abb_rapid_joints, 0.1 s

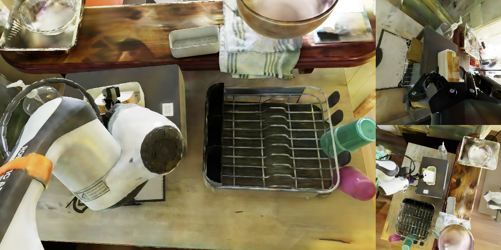R joints 19 -10 -19 -132 61 143 23, 594 85 286, 49 58 -66, 74 13 66, 57. Camera 305 -191 871, 40 12 -91, 7 -99 -10
MoveAbsJ [19.5,-9.5,-19.3,-132.3,60.5,142.8,23.3], vmax, fine, tool0;
g_MoveTo 56.9;

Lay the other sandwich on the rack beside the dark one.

MoveAbsJ [20.2,-6.6,-19.3,-130.1,63.5,144.3,20.8], vmax, fine, tool0;
g_MoveTo 57.1;
